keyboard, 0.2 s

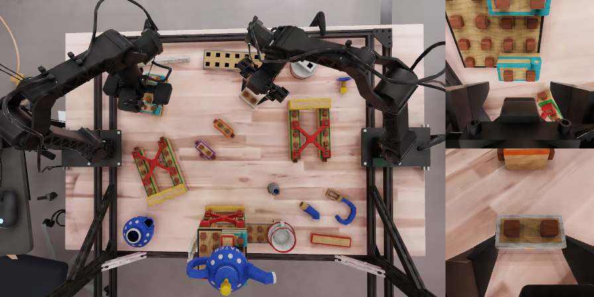R 52 817 175, -41 77 -49, -76 1 65, 63. L -282 763 146, -5 94 -35, 99 0 -17, 75. Camera 850, -5 100 0, 100 5 0

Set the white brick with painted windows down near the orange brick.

R> f7 w1 x14
